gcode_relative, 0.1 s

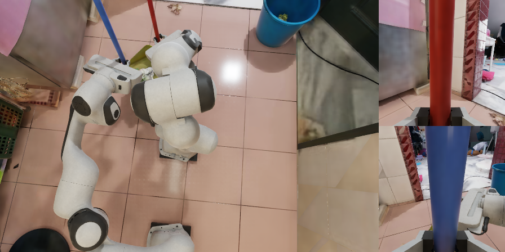R -277 511 405, 21 85 -49, 96 -27 -6, 19. L -181 715 271, -66 73 -17, 74 67 1, 19. Camera 26 101 1216, -2 21 -98, 100 9 0

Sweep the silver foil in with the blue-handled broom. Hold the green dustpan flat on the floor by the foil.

T1 G91 G1 X0.0 Y0.0 Z0.0 A0.0 B0.0 C0.0 S0.0
T2 G91 G1 X0.0 Y0.0 Z0.0 A0.0 B0.0 C0.0 S0.0
